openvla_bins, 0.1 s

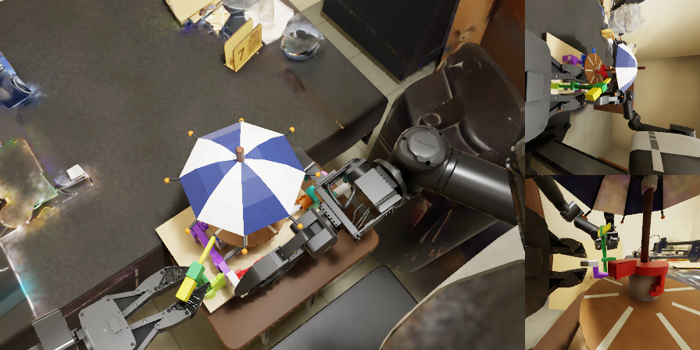R -29 177 657, -79 61 -3, 19 29 94, 24. L -94 156 627, 79 -40 47, 58 74 -35, 19. Camera 787, 0 -42 -91

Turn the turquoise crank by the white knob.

133 124 128 128 128 128 68 120 132 122 128 128 128 56
